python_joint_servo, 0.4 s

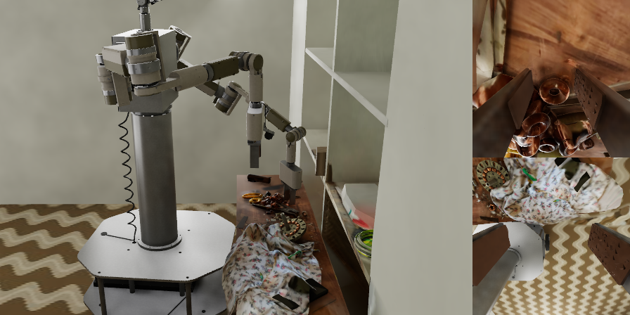R joints 7 33 -112 -84 -92 -124, 433 -372 426, 1 2 -100, -1 -100 -2, 84. L joints 32 87 -29 105 -61 123, 557 200 22, 1 0 -100, 47 -88 0, 44. Camera 512 -1775 941, -9 93 -34, 100 10 0
right.servo_j([0.115, 0.582, -1.949, -1.471, -1.614, -2.167])
right.gripper.move(0.084)
left.servo_j([0.556, 1.511, -0.505, 1.832, -1.070, 2.140])
left.gripper.move(0.044)

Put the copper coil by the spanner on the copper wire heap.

right.servo_j([0.115, 0.578, -1.945, -1.472, -1.615, -2.176])
left.servo_j([0.570, 1.512, -0.515, 1.842, -1.061, 2.128])
left.gripper.move(0.043)
